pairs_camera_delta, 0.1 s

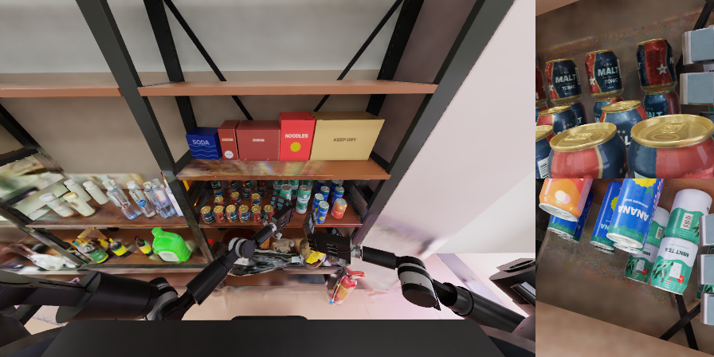R 282 226 706, 46 -52 73, 83 54 -14, 73, tips -111 -56 137, -129 -137 140, -105 -157 138, -80 -176 130. L -1 187 842, -76 -27 60, 52 -79 31, 57, tips -109 58 137, -127 135 134, -93 143 136, -68 160 127. Base. Camera 720, -1 -81 -58

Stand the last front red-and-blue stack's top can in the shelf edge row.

R: position x=+0 y=+0 z=+0 grip=-1 thumb thumb_x=+0 thumb_y=+0 thumb_z=+0 index index_x=+0 index_y=+0 index_z=+0 middle middle_x=+0 middle_y=+0 middle_z=+0 ring ring_x=+0 ring_y=+0 ring_z=+0 | L: position x=-1 y=+2 z=+4 rotation rx=+0.5 ry=-0.1 rz=+0.1 grip=-1 thumb thumb_x=+0 thumb_y=+0 thumb_z=+0 index index_x=+0 index_y=+0 index_z=+0 middle middle_x=+0 middle_y=+0 middle_z=+0 | base forward=+0 left=+0 turn_left=+0.0
